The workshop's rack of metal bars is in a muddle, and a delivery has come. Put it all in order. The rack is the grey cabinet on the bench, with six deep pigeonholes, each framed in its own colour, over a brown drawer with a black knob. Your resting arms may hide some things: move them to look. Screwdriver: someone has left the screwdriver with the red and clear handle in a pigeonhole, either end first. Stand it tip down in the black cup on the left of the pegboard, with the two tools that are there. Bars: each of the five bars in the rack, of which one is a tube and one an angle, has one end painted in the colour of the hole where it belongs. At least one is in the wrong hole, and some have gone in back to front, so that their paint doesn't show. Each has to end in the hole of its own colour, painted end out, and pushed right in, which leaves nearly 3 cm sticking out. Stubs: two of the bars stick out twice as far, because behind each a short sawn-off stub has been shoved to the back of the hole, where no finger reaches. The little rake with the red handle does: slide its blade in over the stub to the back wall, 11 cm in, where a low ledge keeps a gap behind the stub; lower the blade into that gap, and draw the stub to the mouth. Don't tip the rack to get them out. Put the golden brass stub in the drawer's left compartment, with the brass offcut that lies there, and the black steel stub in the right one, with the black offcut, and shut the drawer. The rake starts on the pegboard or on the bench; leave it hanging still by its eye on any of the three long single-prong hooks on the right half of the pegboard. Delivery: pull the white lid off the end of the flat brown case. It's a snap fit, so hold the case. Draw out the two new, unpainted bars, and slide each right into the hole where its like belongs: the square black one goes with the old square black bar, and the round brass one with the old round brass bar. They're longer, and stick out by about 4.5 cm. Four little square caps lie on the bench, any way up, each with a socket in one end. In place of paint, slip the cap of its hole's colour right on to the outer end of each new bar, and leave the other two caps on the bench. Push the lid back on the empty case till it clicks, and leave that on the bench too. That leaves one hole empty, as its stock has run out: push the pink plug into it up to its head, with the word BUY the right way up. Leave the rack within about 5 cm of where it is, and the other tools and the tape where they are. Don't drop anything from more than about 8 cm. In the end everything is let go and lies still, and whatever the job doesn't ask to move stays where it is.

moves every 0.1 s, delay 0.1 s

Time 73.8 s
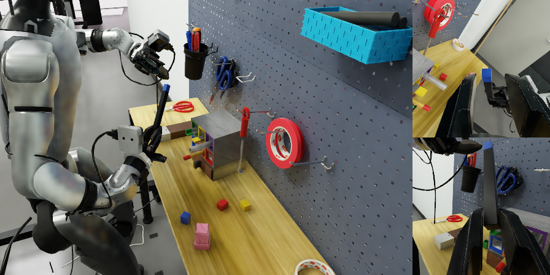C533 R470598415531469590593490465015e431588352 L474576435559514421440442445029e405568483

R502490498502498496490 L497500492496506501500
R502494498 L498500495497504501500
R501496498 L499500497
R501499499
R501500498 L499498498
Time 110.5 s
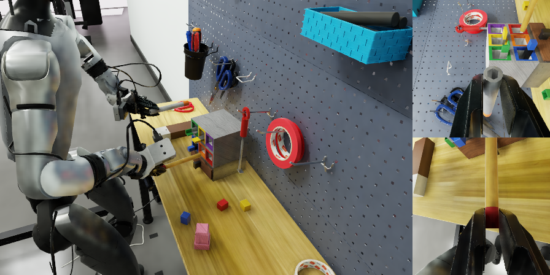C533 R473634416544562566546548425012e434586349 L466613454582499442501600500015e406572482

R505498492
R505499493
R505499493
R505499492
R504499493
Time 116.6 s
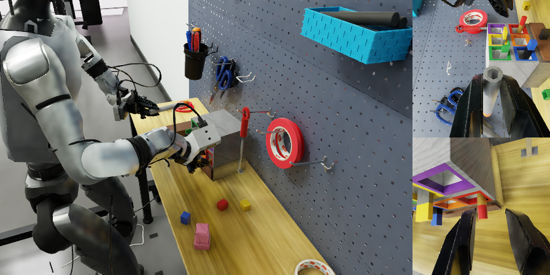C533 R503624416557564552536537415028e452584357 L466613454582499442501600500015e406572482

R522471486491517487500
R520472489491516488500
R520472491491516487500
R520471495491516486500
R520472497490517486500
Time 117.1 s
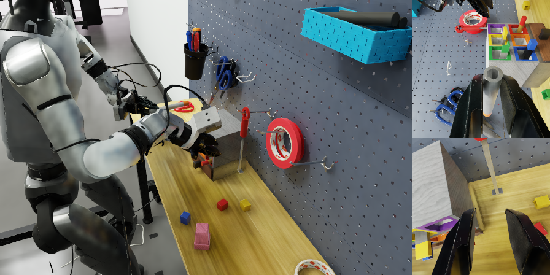C533 R511613412577558529520522404028e453584360 L466613454582499442501600500015e406572482

R518474501490516486500
R516477502489516487500
R515479503489517487500
R515478504489517486500
R514478505489517486500
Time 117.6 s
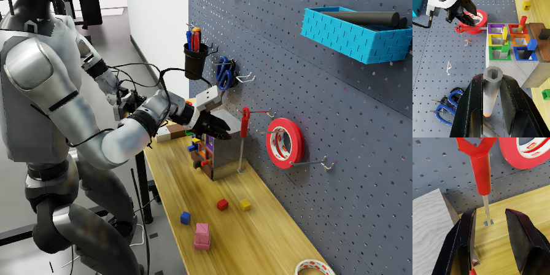C533 R517603416589545503500507400028e456585371 L466613454582499442501600500015e406572482

R514478505488517486500
R510485501491512491500
R505492498495506495500
R502495497497502497500e498501504
R502495500498501497500
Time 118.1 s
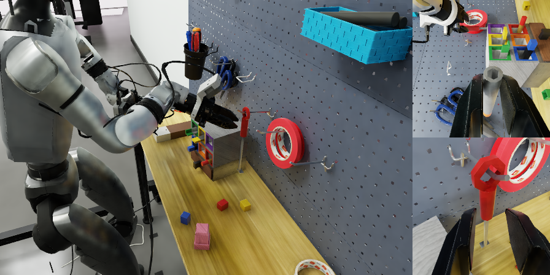C533 R521599416593535486486498401028e458583380 L466613454582499442501600500015e406572482

R502495499498501497500
R502495501
R501496501
R501497501
R501497501
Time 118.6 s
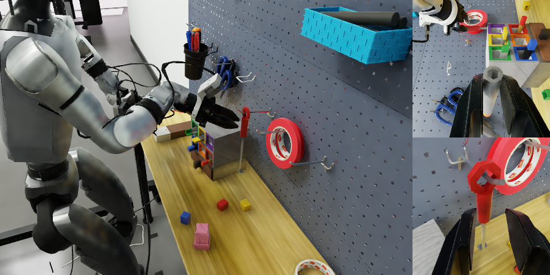C533 R521598416593534485485498401028e458584381 L466613454582499442501600500015e406572482

R501497501
R501497501
R501497501
R501497501
R500497502
R500497502
R501497501
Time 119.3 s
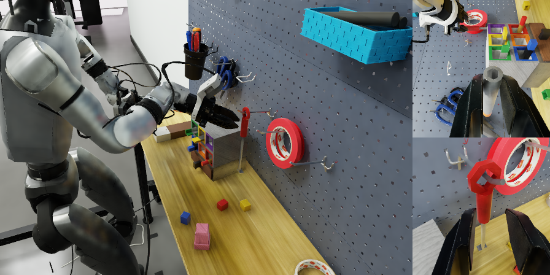C533 R521598416593533485485498401028e458583381 L466613454582499442501600500015e406572482

R501497501
R501497501
R512502502499500500500
R524506502499501501500
R523507500
R515506497
R506503498
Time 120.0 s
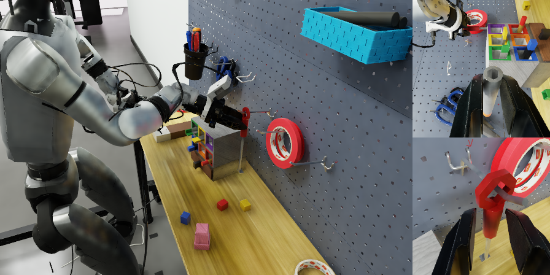C533 R528601416592534484484496401028e460581384 L466613454582499442501600500015e406572482

R503499500
R502497502
R501497502
R501497502
R501496502
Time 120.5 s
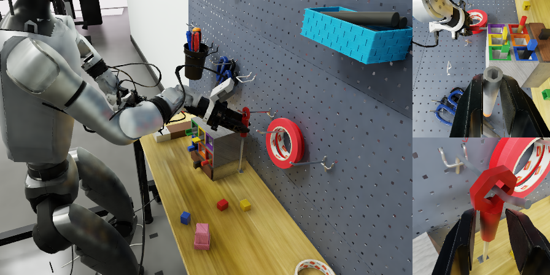C533 R528601416592535484484496401028e460581384 L466613454582499442501600500015e406572482

R500497502
R500497501500500499472
R501497501500500499472
R500497502500500499484
R500497502500500499484
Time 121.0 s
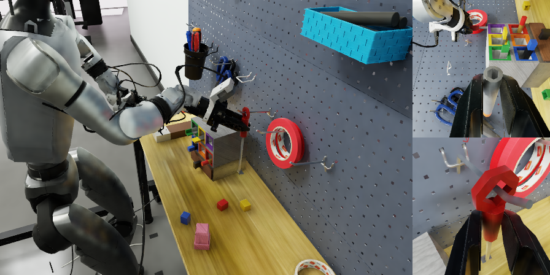C533 R528601416592535484484496401017e460581384 L466613454582499442501600500015e406572482

R501497501500500499484
R500494501
R500491501
R494490500
R489491498
R485490496
R483490496
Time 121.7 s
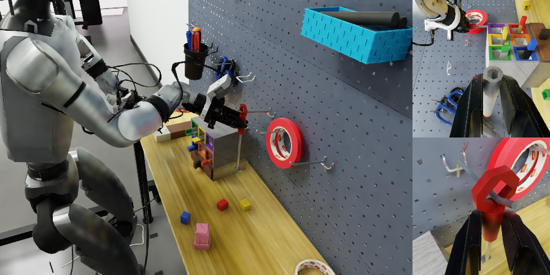C533 R525598415592534483484497401017e459582382 L466613454582499442501600500015e406572482

R482491497e489510494
R482494497e487512496
R477496489499499498490
R471497485498498497490
R473501480493491495490
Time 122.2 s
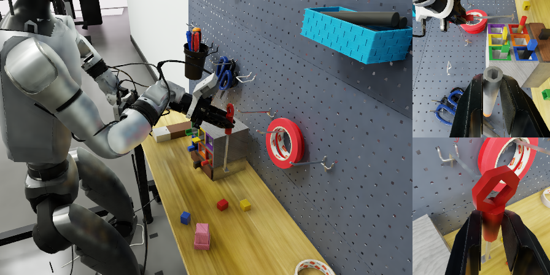C533 R515598410592535484484496401017e453587376 L466613454582499442501600500015e406572482

R479503480490485493490e477509461
R484505482488482491490e477504458
R485504486489481490490
R488502488489481489490
R487503492490481490490
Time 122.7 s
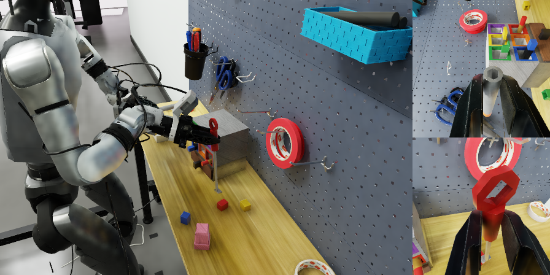C533 R508601400597523501506478403017e445588359 L466613454582499442501600500015e406572482

R487503495491481490490
R487503496491481490490
R487503497492481490490
R488504497491481490490
R488504498491481490490
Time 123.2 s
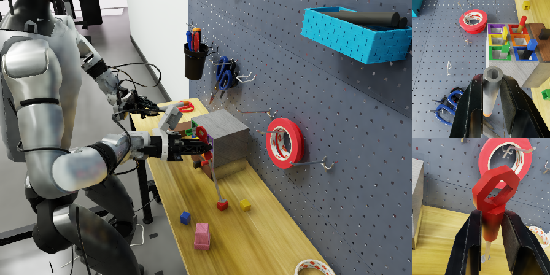C533 R503603397596511527529461412017e441582346 L466613454582499442501600500015e406572482

R488504498490481490490
R487505499490481490490
R487506499490482490490
R486506500490482491490
R486507499489482491490
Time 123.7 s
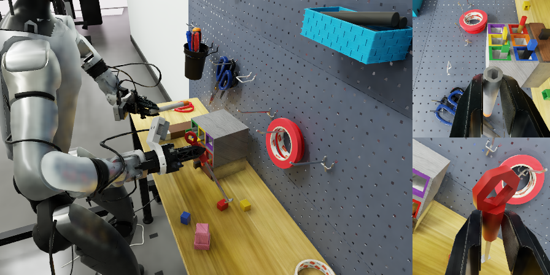C533 R498604397586502552544444430017e440576341 L466613454582499442501600500015e406572482

R486507499488482492490
R486507500488482492490
R487506501488482491490
R487506501487482491490
R487507500487483492490
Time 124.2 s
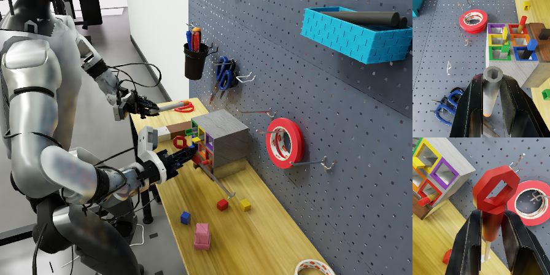C533 R493606398568502573551426455017e442573339 L466613454582499442501600500015e406572482

R486507500487483492490
R486508501487484492490
R486508501486484492490
R486508501485484492490
R487508501485484492490
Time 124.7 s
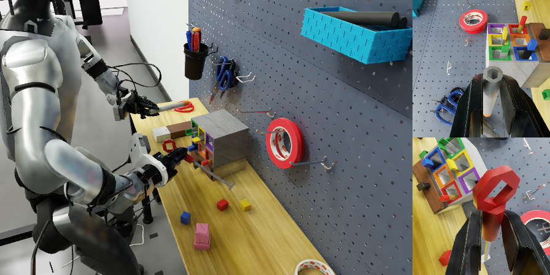C533 R487608400548510587548414484016e445569338 L466613454582499442501600500015e406572482

R487509501485485492490
R486509501485485492490
R486509501485486491490
R487509502484486491490
R487509503484487491490
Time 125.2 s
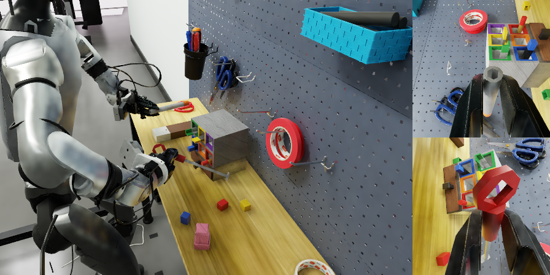C533 R481612402527525593535408515017e447566337 L466613454582499442501600500015e406572482

R487509503484487491490
R487510503484487490490
R488510503484487490490
R488511504484487490490
R488511504483488490490
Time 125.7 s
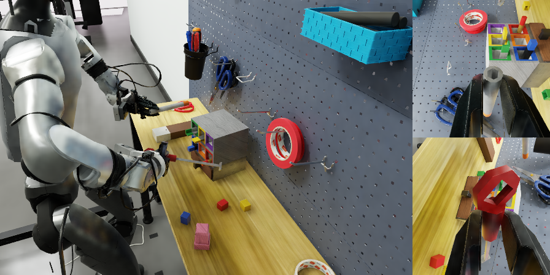C533 R475616404512544589515410542017e449563337 L466613454582499442501600500015e406572482

R489512504484489491490
R490511504486491492490
R492509503489493493490
R494507502492494495490
R495506502493495496490
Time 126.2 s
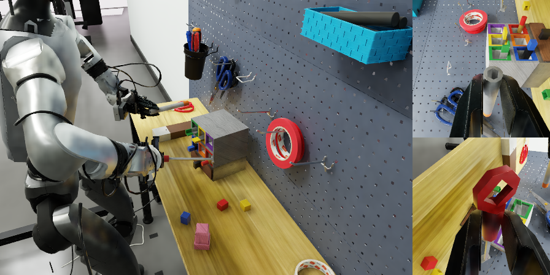C533 R470619406505559580497420559017e451563338 L466613454582499442501600500015e406572482

R496507502493496496490
R495507502493496496490
R496506502494496496490
R497504501496498498490
R499502500
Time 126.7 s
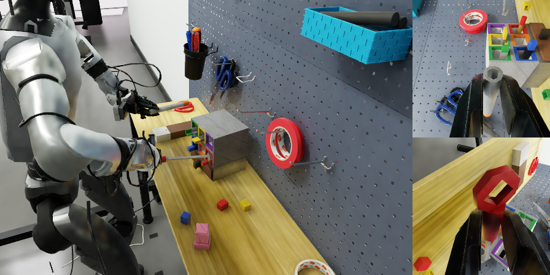C533 R468622408503566575488426566017e452564339 L466613454582499442501600500015e406572482

hold
hold
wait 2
R496507503495496496490
R492513507489491492490
R490516511486488490490
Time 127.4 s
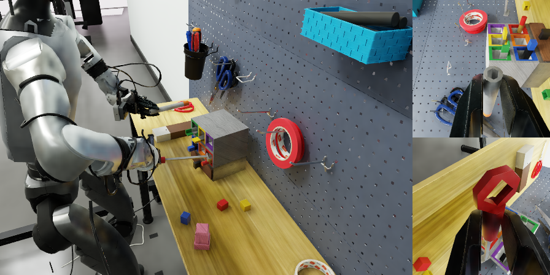C533 R467624409502570571482430569017e453566341 L466613454582499442501600500015e406572482

R491516509487488491490
R493514506490491492490
R495513504492493494490
R496512503493494495490
R498510504494495496490
